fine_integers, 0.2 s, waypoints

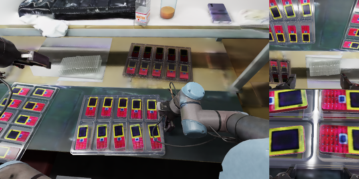R 368 -105 7, -2 26 -97, 100 6 -1, 88. L 379 363 415, 48 1 -88, 0 100 0, 88. Camera 65 -3 754, 56 7 -83, 7 -100 -4
36808,-10495,699,-20188,-21314,-2599,8760,37853,36336,41502,-53,26402,62,8755

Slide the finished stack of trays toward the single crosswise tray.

36369,-7109,802,-20242,-21281,-2643,8760,37854,36337,41506,-54,26401,63,8759
